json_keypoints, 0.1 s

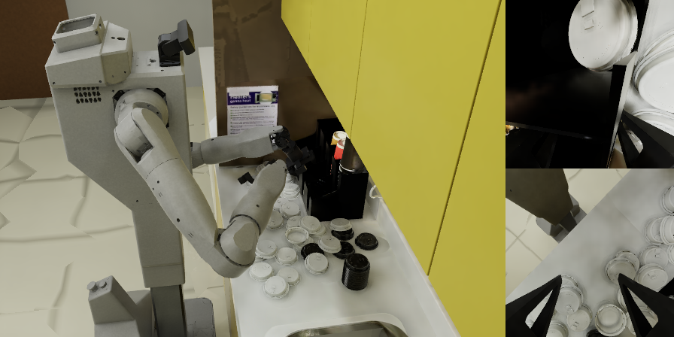R 351 -70 120, -27 27 -92, 71 70 0, 89. L 614 214 62, 56 -2 -83, -83 5 -56, 77. Camera 126 -1529 1305, 12 82 -56, 99 -15 0
{"right": {"points": [384.2, -102.7, 230.5, 312.8, -108.5, 119.9, 390.2, -31.8, 119.5]}, "left": {"points": [547.2, 217.5, 161.8, 574.3, 216.9, 35.3, 654.2, 212.1, 89.3]}}

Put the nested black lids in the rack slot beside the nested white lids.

{"right": {"points": [384.2, -102.7, 230.5, 312.4, -109.0, 119.8, 390.5, -31.5, 119.5]}, "left": {"points": [547.2, 217.5, 161.7, 575.8, 216.8, 36.3, 652.4, 212.3, 87.9]}}
